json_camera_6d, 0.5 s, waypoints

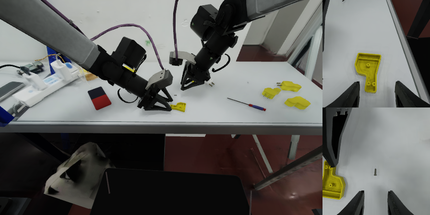R 81 -81 470, -47 58 67, 11 -71 69, 24. L 23 -13 438, 83 47 29, -15 70 -70, 38. Camera 338, -2 -69 -72
{"right": {"position": [0.081, -0.081, 0.470], "rotation": [-0.878, -0.397, -0.267, 0.110, -0.711, 0.694], "gripper": 0.024}, "left": {"position": [0.023, -0.013, 0.438], "rotation": [0.530, -0.538, -0.656, -0.148, 0.702, -0.696], "gripper": 0.038}}

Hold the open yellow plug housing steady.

{"right": {"position": [0.081, -0.081, 0.470], "rotation": [-0.878, -0.397, -0.267, 0.111, -0.711, 0.694], "gripper": 0.024}, "left": {"position": [0.026, -0.011, 0.454], "rotation": [0.547, -0.541, -0.639, -0.118, 0.706, -0.698], "gripper": 0.039}}
